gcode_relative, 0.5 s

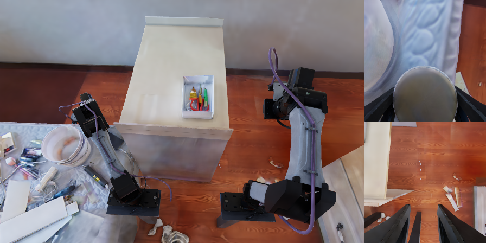R 275 -279 463, 48 -1 -88, -1 -100 1, 32. L 414 605 53, -7 48 -87, 99 14 0, 60. Camera -163 28 1071, 53 2 -85, 4 -100 0

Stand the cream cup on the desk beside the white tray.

T1 G91 G1 X0.0 Y0.0 Z0.0 A0.0 B0.0 C0.0 S32.3
T2 G91 G1 X0.0 Y-0.8 Z7.4 A0.2 B-0.2 C0.0 S19.7
